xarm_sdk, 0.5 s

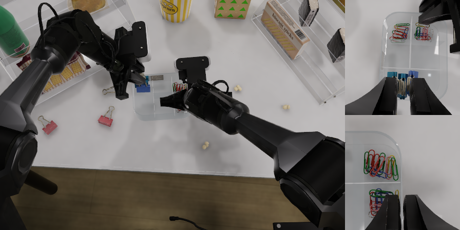R 363 -32 43, 42 4 -91, 12 -99 1, 2. L 385 95 120, 6 -48 -87, -100 -10 -1, 11. Camera 7 6 850, 36 1 -93, 4 -100 0
right.set_servo_cartesian([362.8, -31.9, 43.4, 179.6, -24.9, 6.8])
right.set_gripper_position(22)
left.set_servo_cartesian([385.4, 95.4, 120.3, -179.2, -29.0, -84.7])
left.set_gripper_position(103)

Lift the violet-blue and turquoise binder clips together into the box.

right.set_servo_cartesian([363.1, -31.8, 43.2, 179.7, -24.9, 6.8])
right.set_gripper_position(2)
left.set_servo_cartesian([384.8, 93.5, 113.4, -179.8, -29.9, -84.7])
left.set_gripper_position(65)
